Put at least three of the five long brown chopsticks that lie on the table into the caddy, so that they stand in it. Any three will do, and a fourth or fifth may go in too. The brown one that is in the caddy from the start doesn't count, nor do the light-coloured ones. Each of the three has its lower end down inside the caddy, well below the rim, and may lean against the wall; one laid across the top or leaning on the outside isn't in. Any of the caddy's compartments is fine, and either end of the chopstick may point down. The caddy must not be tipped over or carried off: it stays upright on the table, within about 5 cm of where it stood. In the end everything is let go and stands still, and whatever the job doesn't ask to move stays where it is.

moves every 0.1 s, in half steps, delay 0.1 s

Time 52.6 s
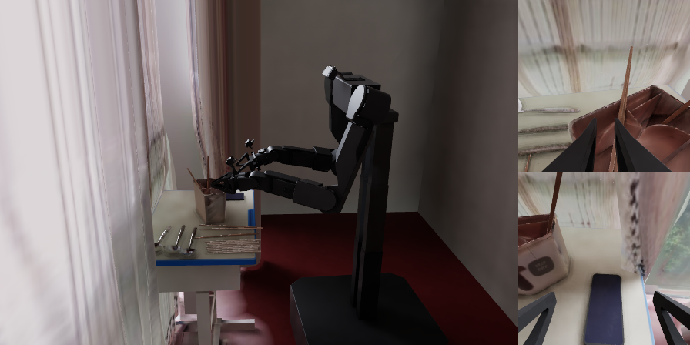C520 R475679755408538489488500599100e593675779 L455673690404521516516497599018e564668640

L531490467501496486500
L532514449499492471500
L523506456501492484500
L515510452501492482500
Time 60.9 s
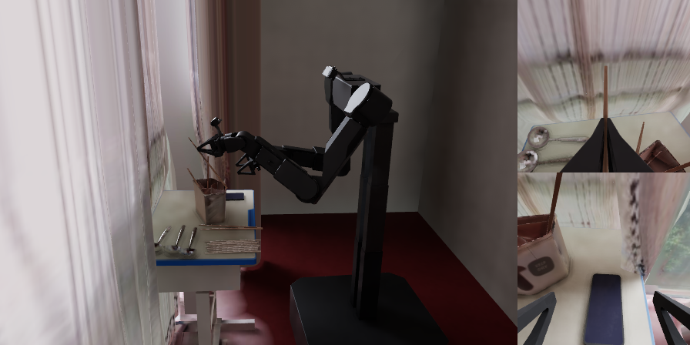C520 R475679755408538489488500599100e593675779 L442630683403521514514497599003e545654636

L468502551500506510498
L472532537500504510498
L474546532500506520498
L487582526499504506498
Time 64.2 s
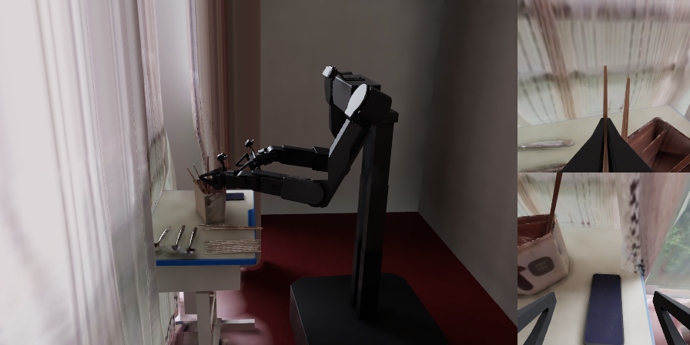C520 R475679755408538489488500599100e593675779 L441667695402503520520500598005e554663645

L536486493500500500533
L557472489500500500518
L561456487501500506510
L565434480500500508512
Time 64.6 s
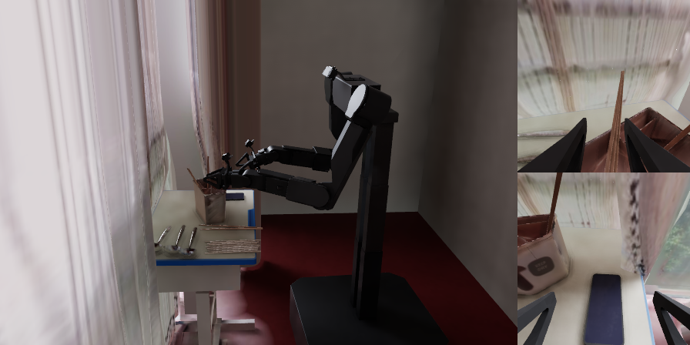C520 R475679755408538489488500599100e593675779 L448666695402506520520498598039e559666643

L575418482501502506511
L553432488500502508507
L523458496500502508500
L504482499
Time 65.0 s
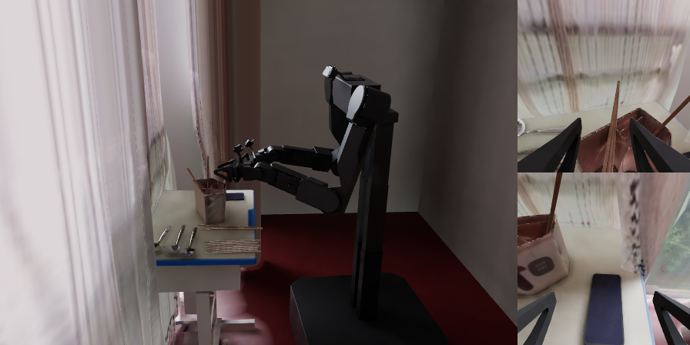C520 R475679755408538489488500599100e593675779 L458657692402505521521498598049e566668639

L501488496
L501488496
L501488496
L503488496
L501492496
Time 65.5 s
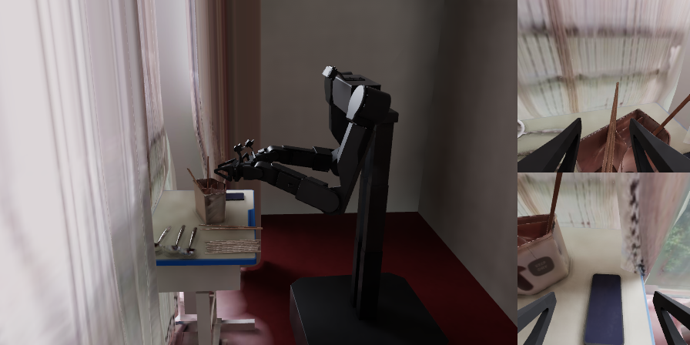C520 R475679755408538489488500599100e593675779 L459656692402504521521498598049e566668638

L501496496
hold
hold
hold
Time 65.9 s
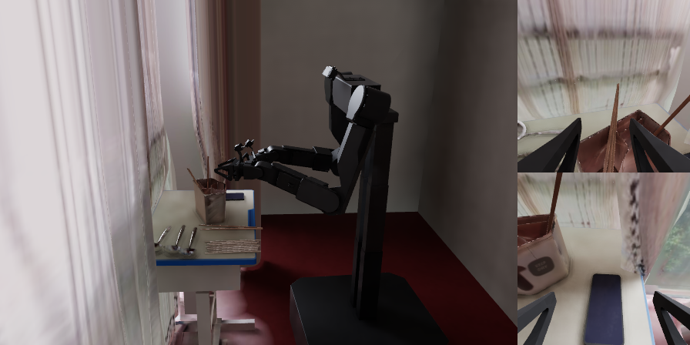C520 R475679755408538489488500599100e593675779 L459656692402504521521499598049e566668638

hold
hold
hold
hold
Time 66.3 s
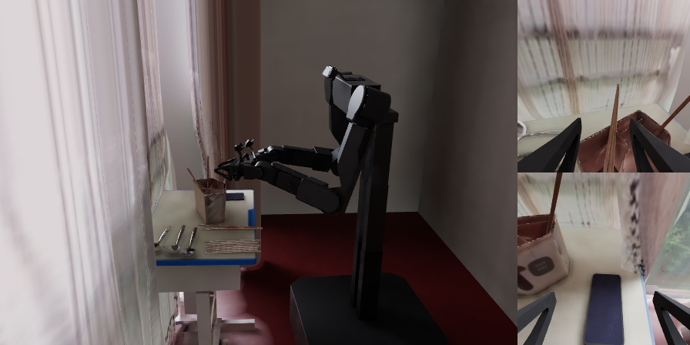C520 R475679755408538489488500599100e593675779 L459656692402504521521499598049e566668638

hold
hold
hold
hold
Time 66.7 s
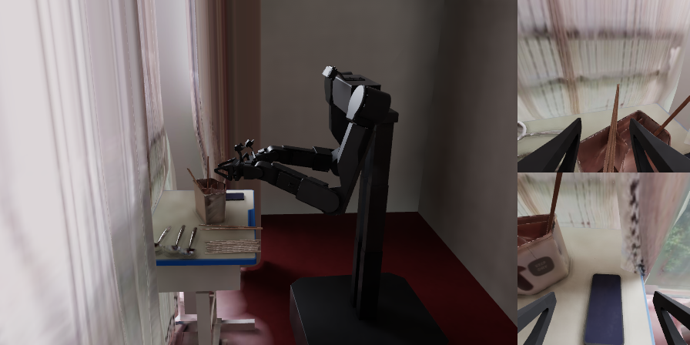C520 R475679755408538489488500599100e593675779 L459656692402504521521499598049e566668638

hold
hold
hold
hold
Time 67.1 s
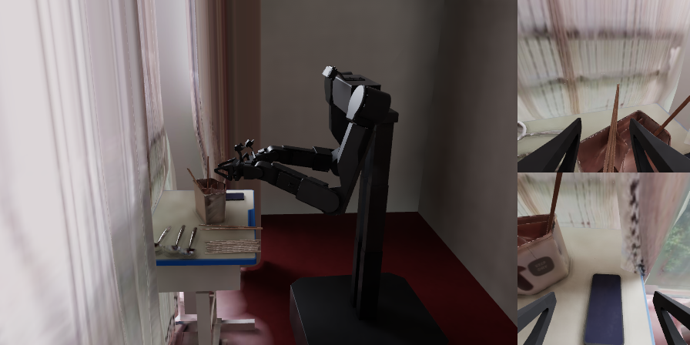C520 R475679755408538489488500599100e593675779 L459656692402504521521499598049e566668638

done
